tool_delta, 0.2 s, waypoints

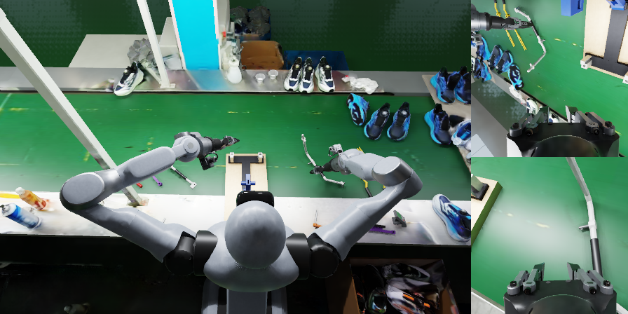R 415 1261 712, -32 90 30, 91 20 37, 37. L -9 953 693, 59 60 54, -74 67 7, 28. Camera 1330, -1 84 54, 100 1 0

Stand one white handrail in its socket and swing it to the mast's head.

R506528504490499496501 L481488498496495492501
